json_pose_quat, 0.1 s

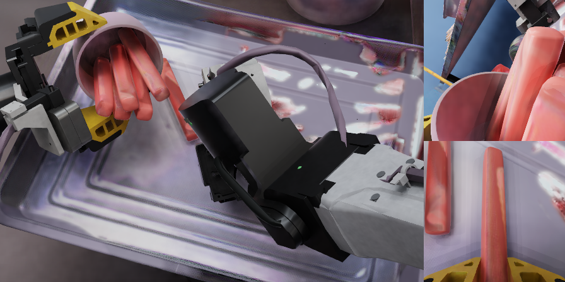R 312 19 263, 61 22 -76, 30 -95 -4, 16. L 354 144 362, 43 -90 -1, -48 -22 -85, 84. Camera -2 0 845, 48 7 -87, 3 -100 -6
{"right": {"position": [0.312, 0.019, 0.263], "rotation": [0.070, -0.927, -0.136, -0.341], "gripper": 0.016}, "left": {"position": [0.354, 0.144, 0.362], "rotation": [0.036, 0.342, -0.623, 0.702], "gripper": 0.084}}

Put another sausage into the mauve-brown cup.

{"right": {"position": [0.312, 0.019, 0.274], "rotation": [0.071, -0.927, -0.136, -0.342], "gripper": 0.013}, "left": {"rotation": [0.037, 0.342, -0.623, 0.702], "gripper": 0.073}}
